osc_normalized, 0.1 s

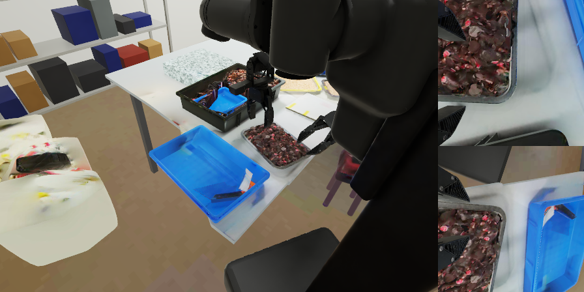R 200 -35 77, 11 68 -72, 92 21 33, 48. L 389 43 58, -16 -2 -99, 96 21 -16, 88. Camera -314 452 657, 70 -23 -67, -32 -95 0

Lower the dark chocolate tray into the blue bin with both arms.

[-0.003, 0.009, -0.040, 0.005, 0.007, -0.009, 0.11, 0.005, -0.006, -0.037, -0.004, -0.003, -0.007, -0.65]
